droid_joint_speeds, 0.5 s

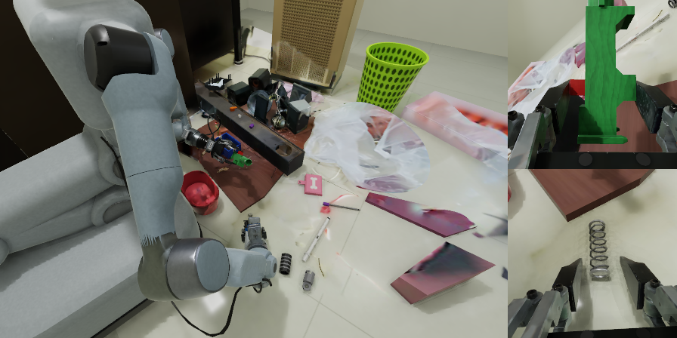R joints -85 43 2 68 15 29 -29, 215 -263 3, 44 65 -62, 83 -55 0, 40. L joints 10 -60 111 -81 -7 -24 -58, 321 -44 159, 44 -88 -16, -73 -26 -63, 57. Camera -97 -660 893, 43 53 -74, 77 -63 0

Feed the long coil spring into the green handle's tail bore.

[-0.02, 0.00, 0.01, 0.02, 0.00, -0.03, 0.02, 1.00, 0.00, 0.00, 0.00, 0.00, 0.00, 0.00, 0.00, 0.83]
